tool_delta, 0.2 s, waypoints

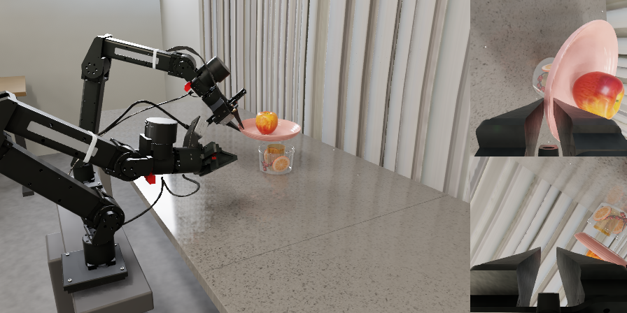R -10 321 857, 86 15 48, -48 52 70, 18. L 14 329 1155, 65 76 3, 76 -65 3, 11. Camera 457, 0 34 94, 100 0 0

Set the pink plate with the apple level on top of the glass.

R499500500500500499499 L490518497494499501489
